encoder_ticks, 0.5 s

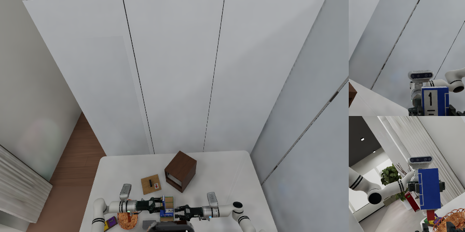R joints 13 102 -113 -51 135 87 -95, 231 -30 218, 0 100 0, 87 0 -50, 33. L joints -16 -110 80 57 69 101 256, 263 48 269, -1 -100 0, -86 1 50, 41. Camera -48 -35 1271, 69 -1 -72, -4 -100 -3
2201,3210,766,1468,3581,3043,962,33,1865,796,2959,2699,2831,3192,4961,41

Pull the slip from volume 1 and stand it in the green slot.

2213,3271,739,1395,3549,2932,999,32,1865,796,2959,2699,2831,3192,4961,29
